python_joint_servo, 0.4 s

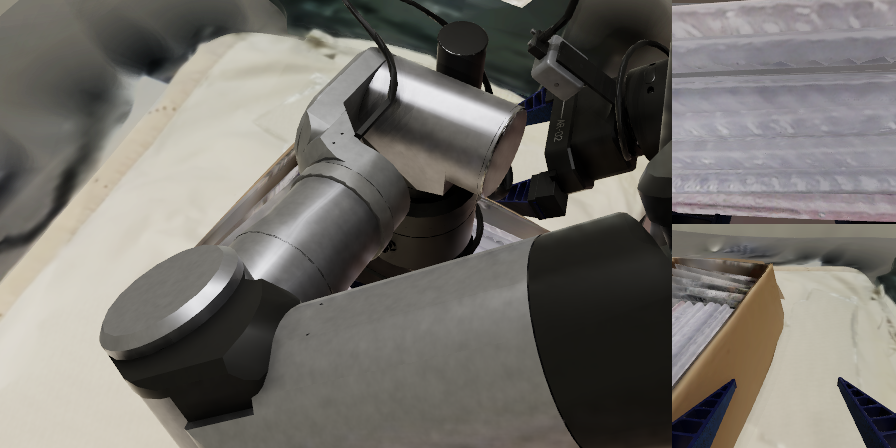R joints 39 -23 21 -133 -6 24 -90, 267 -163 95, 81 26 -52, 30 -95 0, 102. L joints -59 32 -74 -109 53 82 91, 247 20 50, 1 -11 -99, -100 1 -1, 71. Camera 37 483 795, 34 -55 -76, -85 -53 0
right.servo_j([0.675, -0.399, 0.363, -2.327, -0.099, 0.421, -1.569])
right.gripper.move(0.102)
left.servo_j([-1.032, 0.564, -1.290, -1.908, 0.922, 1.436, 1.586])
left.gripper.move(0.071)

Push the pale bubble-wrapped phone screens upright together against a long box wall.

right.servo_j([0.664, -0.484, 0.299, -2.350, -0.168, 0.424, -1.535])
right.gripper.move(0.103)
left.servo_j([-1.039, 0.680, -1.234, -2.044, 0.986, 1.466, 1.579])
left.gripper.move(0.090)
